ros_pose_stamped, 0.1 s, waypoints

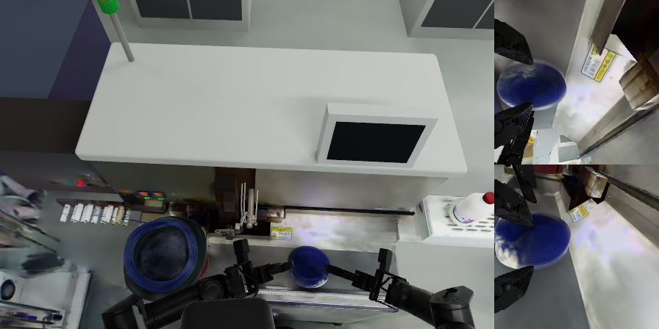R 320 -341 44, 44 67 -59, -4 -64 -76, 61. L 334 -184 72, 34 -73 -59, -4 -64 77, 61. Camera 75 -40 1342, 47 -1 -88, -2 -100 -1
right_pose: {position: {x: 0.3203, y: -0.3413, z: 0.0445}, orientation: {x: -0.885, y: 0.116, z: -0.198, w: 0.406}}
right_gripper: {position: 0.0612}
left_pose: {position: {x: 0.3335, y: -0.1844, z: 0.0722}, orientation: {x: 0.889, y: 0.055, z: 0.165, w: 0.423}}
left_gripper: {position: 0.0606}

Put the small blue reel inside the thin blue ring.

right_pose: {position: {x: 0.3244, y: -0.3418, z: 0.0412}, orientation: {x: -0.885, y: 0.115, z: -0.197, w: 0.405}}
right_gripper: {position: 0.0596}
left_pose: {position: {x: 0.3393, y: -0.1925, z: 0.0484}, orientation: {x: 0.890, y: 0.054, z: 0.165, w: 0.421}}
left_gripper: {position: 0.0597}
